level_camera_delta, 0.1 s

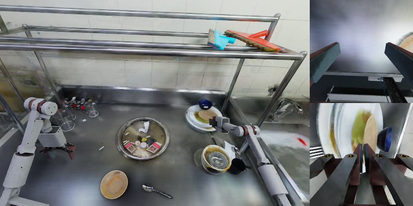R 397 662 743, -1 54 84, 0 -84 54, 4. L -415 625 414, 0 100 1, 100 0 4, 78. Base. Camera 760, 1 58 81, 100 -2 0

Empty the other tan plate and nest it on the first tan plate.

R500495499501500500496 L500500500500500500500 B500500500
